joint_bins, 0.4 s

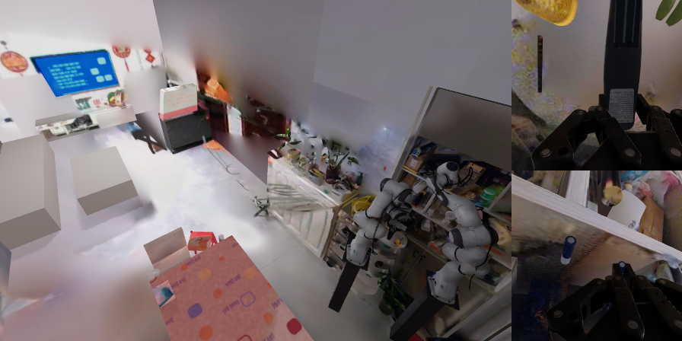R joints -22 -35 42 -113 12 126 15, 490 -33 595, 66 2 -75, -5 100 -2, 9. L joints -27 16 -5 -147 11 163 -34, 367 65 12, 1 2 -100, 18 98 3, 42. Camera -1488 495 1805, 70 38 -61, 48 -88 0

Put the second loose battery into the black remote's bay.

136 114 120 132 132 112 129 0 128 128 128 128 128 128 128 4
